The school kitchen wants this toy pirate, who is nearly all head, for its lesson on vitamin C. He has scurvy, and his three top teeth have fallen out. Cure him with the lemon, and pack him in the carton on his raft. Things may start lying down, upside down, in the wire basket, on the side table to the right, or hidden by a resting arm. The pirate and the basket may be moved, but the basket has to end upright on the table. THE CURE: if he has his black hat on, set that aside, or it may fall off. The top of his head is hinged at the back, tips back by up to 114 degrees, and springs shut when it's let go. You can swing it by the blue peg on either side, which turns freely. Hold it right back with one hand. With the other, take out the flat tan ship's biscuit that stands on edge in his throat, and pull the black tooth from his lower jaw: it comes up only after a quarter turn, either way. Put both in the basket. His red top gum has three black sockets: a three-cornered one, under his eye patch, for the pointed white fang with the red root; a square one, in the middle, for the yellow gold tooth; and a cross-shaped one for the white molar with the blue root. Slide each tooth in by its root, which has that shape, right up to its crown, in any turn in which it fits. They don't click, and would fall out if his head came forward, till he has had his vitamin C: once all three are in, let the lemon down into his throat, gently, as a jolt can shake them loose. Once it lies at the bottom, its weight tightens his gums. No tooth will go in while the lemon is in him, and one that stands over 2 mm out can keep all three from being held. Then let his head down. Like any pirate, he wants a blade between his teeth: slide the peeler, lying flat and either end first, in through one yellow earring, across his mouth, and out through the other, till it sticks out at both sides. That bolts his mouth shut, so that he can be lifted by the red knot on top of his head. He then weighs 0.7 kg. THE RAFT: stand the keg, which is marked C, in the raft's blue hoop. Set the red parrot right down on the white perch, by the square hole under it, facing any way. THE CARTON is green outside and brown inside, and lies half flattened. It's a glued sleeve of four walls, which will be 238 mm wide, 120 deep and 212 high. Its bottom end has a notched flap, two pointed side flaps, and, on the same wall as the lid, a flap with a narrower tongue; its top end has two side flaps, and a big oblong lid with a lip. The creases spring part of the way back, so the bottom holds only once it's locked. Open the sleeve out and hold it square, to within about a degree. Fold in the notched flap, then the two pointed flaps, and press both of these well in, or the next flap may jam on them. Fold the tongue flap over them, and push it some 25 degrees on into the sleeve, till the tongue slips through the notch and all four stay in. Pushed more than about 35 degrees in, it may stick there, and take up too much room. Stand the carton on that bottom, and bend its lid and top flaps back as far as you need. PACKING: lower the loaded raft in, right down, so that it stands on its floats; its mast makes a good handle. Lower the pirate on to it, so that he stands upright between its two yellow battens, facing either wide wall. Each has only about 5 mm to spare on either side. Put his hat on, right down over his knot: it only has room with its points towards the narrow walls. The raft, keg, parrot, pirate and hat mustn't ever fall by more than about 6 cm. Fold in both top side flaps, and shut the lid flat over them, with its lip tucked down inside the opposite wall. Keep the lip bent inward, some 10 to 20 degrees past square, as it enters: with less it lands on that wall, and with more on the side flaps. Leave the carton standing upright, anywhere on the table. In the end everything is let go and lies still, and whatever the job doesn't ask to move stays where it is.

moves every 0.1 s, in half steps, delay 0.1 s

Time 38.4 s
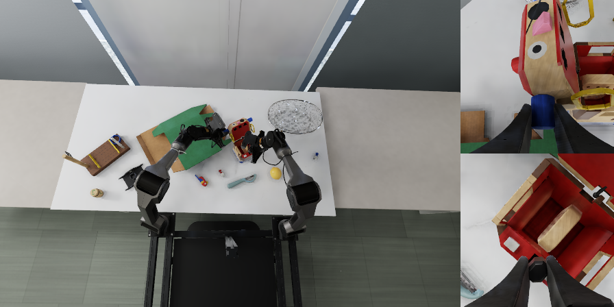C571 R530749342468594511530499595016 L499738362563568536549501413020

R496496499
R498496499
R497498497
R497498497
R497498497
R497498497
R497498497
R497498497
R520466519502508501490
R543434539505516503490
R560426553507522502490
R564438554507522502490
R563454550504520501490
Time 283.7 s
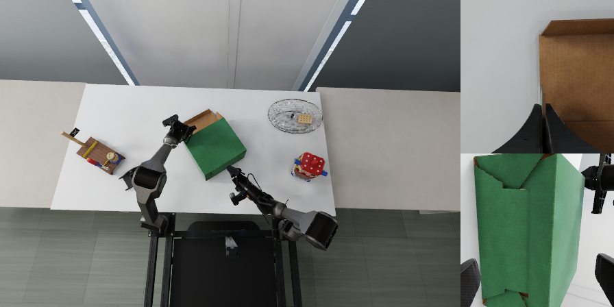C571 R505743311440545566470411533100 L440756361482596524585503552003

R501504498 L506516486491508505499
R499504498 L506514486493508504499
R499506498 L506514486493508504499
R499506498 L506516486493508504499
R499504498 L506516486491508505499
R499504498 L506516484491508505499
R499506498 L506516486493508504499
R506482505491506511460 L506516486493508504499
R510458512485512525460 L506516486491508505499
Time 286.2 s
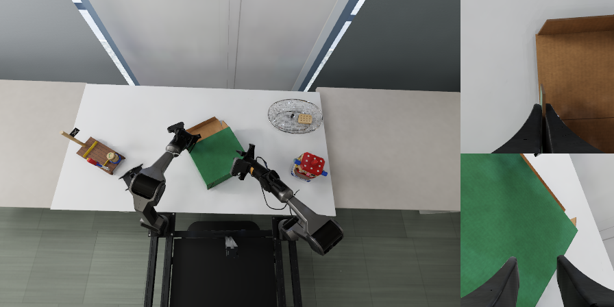C571 R511729330452563561526443578033 L448756349484596524590504543003

R506520540459526504500 L553490432502516499499
R508520539458530506500 L554490428502514499499
R508520541460532506500 L554490428502508499499
R510520541460532506500 L552492428
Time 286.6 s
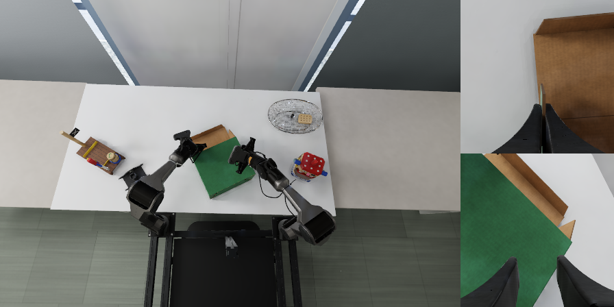C571 R512731337458574553540462583033 L456755338486596526594504535003

R508516527471522502500 L535492450
R508516527473524502500 L524500462501492498499
R507518531470528503500 L516508468499484498499
R509518539465534502500 L512508476499486498525
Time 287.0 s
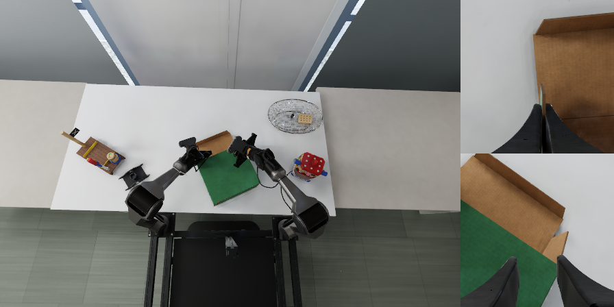C571 R512733342464581546555479581033 L461756331486596526593504535006

R510520541463536503500 L508504483500490500525
R511520538466536499500 L506498492501490498516
R512518534470532498500 L509492495502488493500
R512516528477526499500 L512490497502488493500
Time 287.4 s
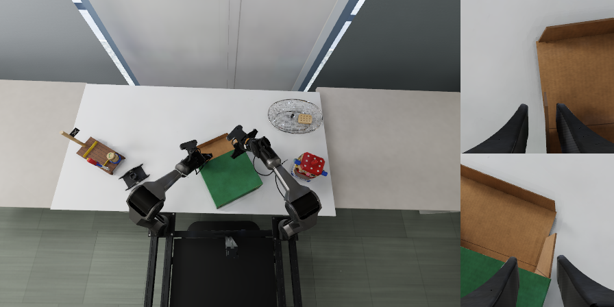C571 R513735348471588537570493571033 L460757330484595526594507534025

R510512518485518498500 L512492497502488491500
R509510516487514498500 L512490497502488491500
R507510517487514498500 L512490497502488491500
R508512521487516498500 L512490497502488491500
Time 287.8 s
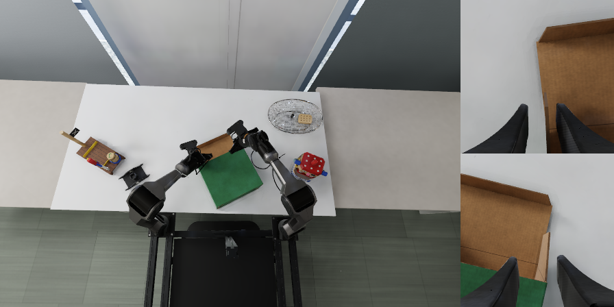C571 R513735350473590534575497567033 L460757330484595526594507534025

R510512520484518496500 L512490497502488491500
R510512518486518496500 L512490497502488491500
R510510512491512497500 L510492497502490493500
R509508508493508498500 L510492499503492495500
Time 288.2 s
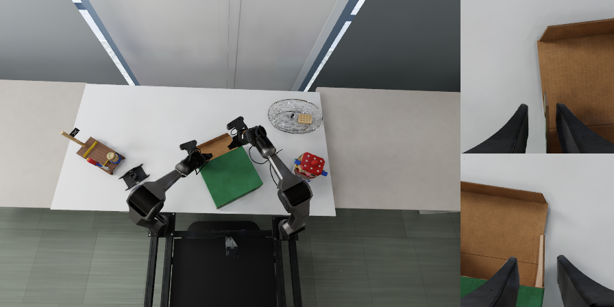C571 R514736353476592531580500560033 L460758330484595525593506537025

R508506506 L509492502501496496500
R507504504 L507490502
R505506503 L505490503
R505506503 L506490505
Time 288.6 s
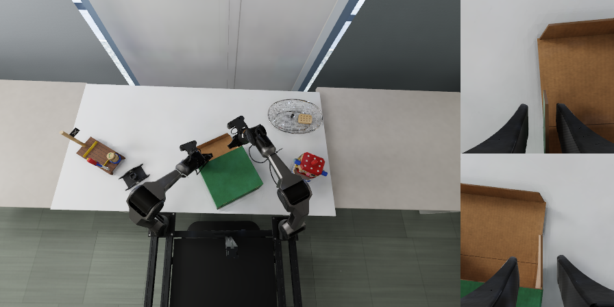C571 R514737353477592530581501559033 L461758329484596524592506539025

R505506503 L506492507
R505506503 L504492507
R505506503 L506490507
R505506503 L506490507
R505504503 L504490507
R503502503 L504492507
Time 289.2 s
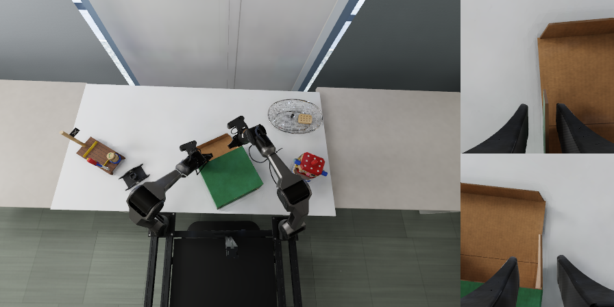C571 R514737353477593529581501559033 L461758329484596524592506539025

L506492507
L506490507
L504490507
R502524499491502492500 L510462499
R504546499483504484500 L514434492
